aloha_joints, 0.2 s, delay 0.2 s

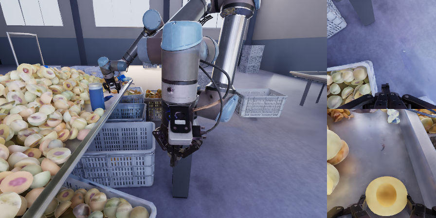R joints -271 -62 110 -138 -117 -89, 563 -304 415, -1 -45 -90, -100 2 0, 70. L joints 150 -105 135 -120 -90 -2, 50 656 520, 1 1 -100, -89 46 -1, 0. Camera 62 991 804, 5 -92 -38, -100 -6 1
[2.620, -1.831, 2.359, -2.100, -1.573, -0.031, 0.00, -4.733, -1.075, 1.915, -2.408, -2.043, -1.558, 0.79]

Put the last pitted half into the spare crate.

[2.620, -1.831, 2.359, -2.100, -1.573, -0.031, 0.00, -4.654, -1.108, 1.841, -2.237, -2.254, -1.455, 0.78]
